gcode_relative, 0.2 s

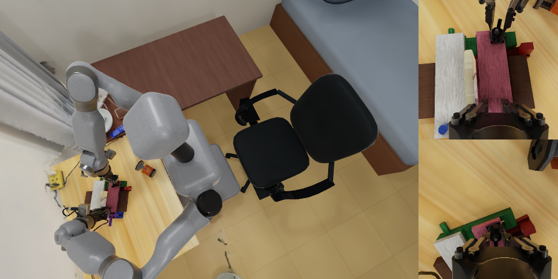R 415 -118 43, 19 19 -96, -69 72 1, 21. L 487 -9 31, -16 -28 -95, -86 50 0, 19. Camera -7 210 1188, -13 -28 -95, -90 43 0

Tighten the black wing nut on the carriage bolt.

T1 G91 G1 X-0.4 Y-0.5 Z0.0 A0.1 B-0.3 C-3.2 S0.0
T2 G91 G1 X-0.1 Y-0.6 Z0.0 A0.0 B0.0 C0.0 S20.0
